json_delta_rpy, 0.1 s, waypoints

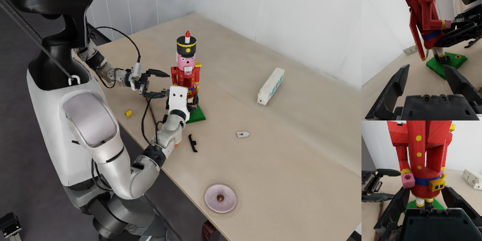R 332 21 91, 72 69 0, 69 -72 1, 62. L 309 112 75, 72 -69 -6, -63 -62 -47, 69. Camera -66 -547 624, 40 61 -69, 83 -56 0

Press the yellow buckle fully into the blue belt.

{"right": {"position": {"x": -0.3, "y": -0.2, "z": -2.5}, "rotation": {"roll": -0.4, "pitch": 0.7, "yaw": -0.1}, "grip": 0.95}, "left": {"position": {"x": 0.6, "y": 0.1, "z": 0.7}, "rotation": {"roll": 0.1, "pitch": -0.1, "yaw": -0.4}, "grip": 0.87}}
